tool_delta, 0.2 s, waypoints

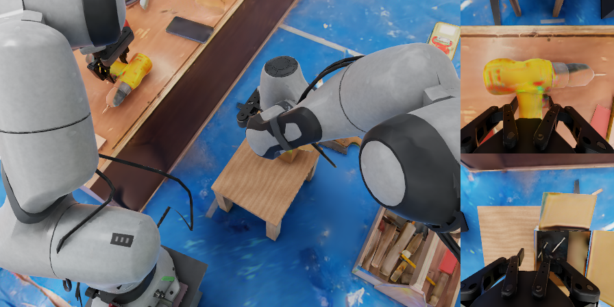R 49 911 479, -1 100 -2, 54 2 84, 45. L -430 824 725, 2 100 1, -52 2 -85, 69. Camera 1184, -8 89 46, 100 9 0

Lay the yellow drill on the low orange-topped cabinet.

R506506503498500501496 L492500507497498500466
